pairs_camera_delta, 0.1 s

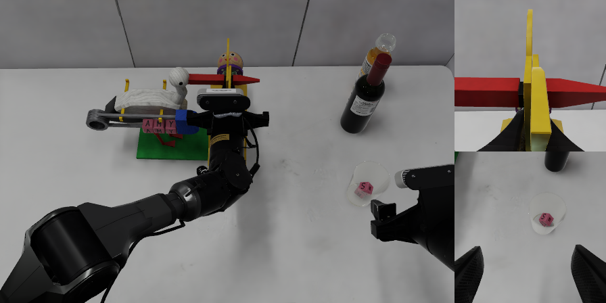R 265 81 661, -10 -21 97, 99 -13 7, 69. L 2 -111 811, 2 -75 66, 100 2 -1, 8. Camera 879, 0 -46 -89

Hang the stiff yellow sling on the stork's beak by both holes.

R: position x=+0 y=+0 z=+0 rotation rx=+0.0 ry=+0.1 rz=-0.1 grip=+1 | L: position x=-2 y=+1 z=+2 rotation rx=-0.3 ry=+0.2 rz=+0.4 grip=-8
